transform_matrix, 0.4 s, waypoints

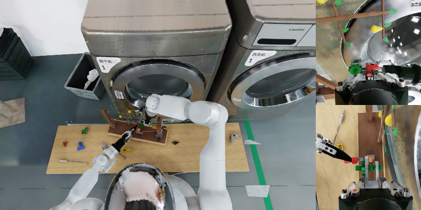R 518 53 345, 3 25 -97, 97 -24 -4, 30. L 482 108 375, 75 -66 -5, -1 -8 100, 13. Camera 41 -41 1491, 47 1 -88, -3 -100 -2
right matrix: 0.241 0.970 0.027 0.518 0.937 -0.240 0.252 0.053 0.251 -0.036 -0.967 0.345; gripper: 0.030
left matrix: 0.666 -0.012 0.746 0.482 0.743 -0.082 -0.664 0.108 0.070 0.997 -0.046 0.375; gripper: 0.013

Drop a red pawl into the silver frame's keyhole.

right matrix: 0.242 0.970 0.031 0.518 0.937 -0.242 0.250 0.053 0.250 -0.032 -0.968 0.345; gripper: 0.000
left matrix: 0.658 -0.013 0.753 0.487 0.749 -0.094 -0.656 0.106 0.079 0.995 -0.053 0.375; gripper: 0.000
